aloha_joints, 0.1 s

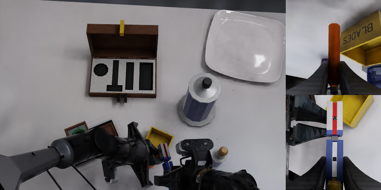R joints 39 68 -30 30 30 7, 167 -94 119, 23 48 -85, 21 -88 -44, 20. L joints -47 104 -51 -67 22 -99, 214 -55 78, 9 -63 -77, 94 30 -14, 14. Camera 8 -37 985, 38 3 -92, 8 -100 0
[-0.812, 1.811, -0.896, -1.178, 0.393, -1.729, 0.14, 0.683, 1.194, -0.515, 0.522, 0.521, 0.119, 0.20]

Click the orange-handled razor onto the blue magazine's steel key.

[-0.811, 1.810, -0.898, -1.180, 0.404, -1.727, 0.00, 0.666, 1.227, -0.534, 0.552, 0.513, 0.074, 0.00]
